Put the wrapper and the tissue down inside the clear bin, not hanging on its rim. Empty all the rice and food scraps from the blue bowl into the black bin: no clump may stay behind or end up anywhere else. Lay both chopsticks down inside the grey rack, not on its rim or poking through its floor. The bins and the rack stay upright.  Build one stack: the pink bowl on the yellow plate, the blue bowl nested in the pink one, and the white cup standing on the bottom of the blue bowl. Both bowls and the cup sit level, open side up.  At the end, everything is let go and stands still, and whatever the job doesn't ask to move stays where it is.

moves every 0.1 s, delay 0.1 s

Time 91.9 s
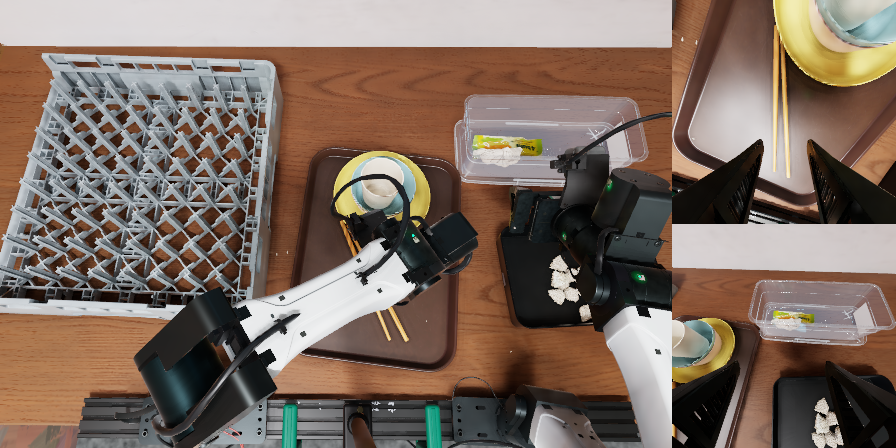C570 R578655317498566575600501502090 L517681291495598521593497538044

L491547500498500505500
L491540500498500505500
L491530499498500504500
L493519500499500503500
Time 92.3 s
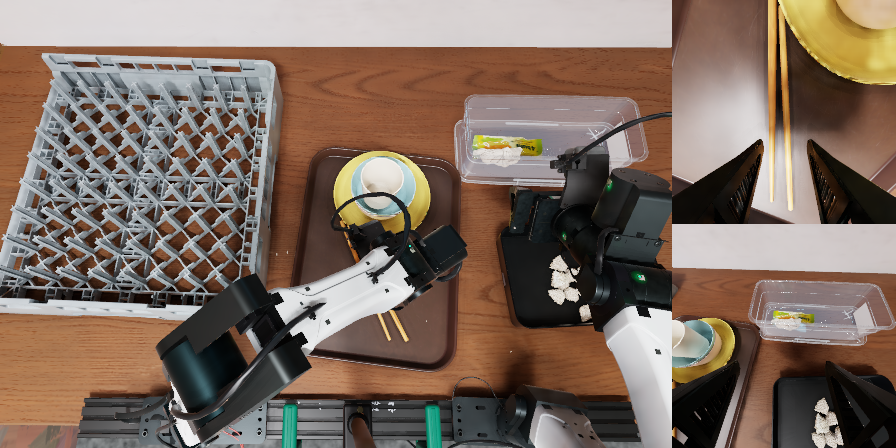C570 R578655317498566575600501502090 L517693290494598520593499538044

L493513501499500503500
L493511501498500503500
L493509501499500503500
L493509501499500503500
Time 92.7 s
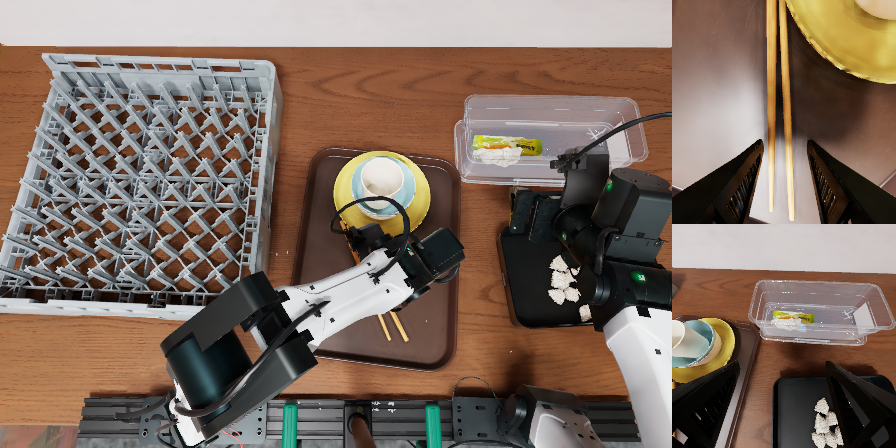C570 R578655317498566575600501502090 L517695290494598520593498538044

L493509501499500503500
L494508501499500503460
L495507501499500503460
L496504501499500502481
L497503501499500502488
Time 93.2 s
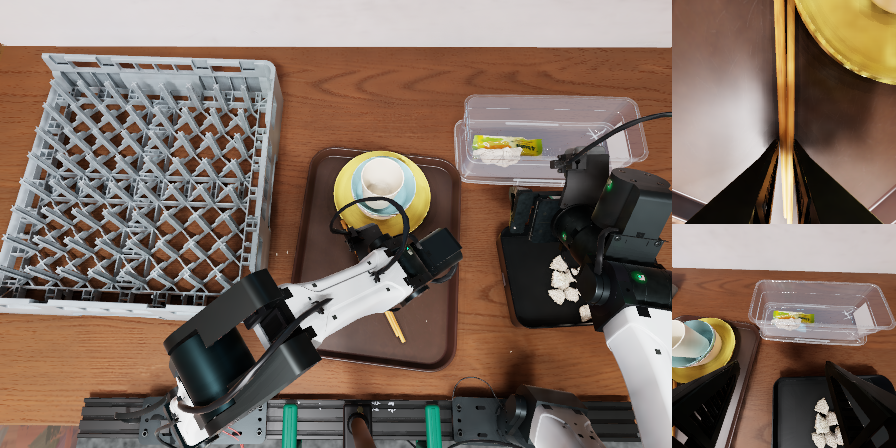C570 R578655317498566575600501502090 L516696290492598519593500538013

L497503500499500502488
L497503500500500501488
L498503501
L497503500
L497502500
L497500500
L498495500
L498490500
L494487497
L491484493
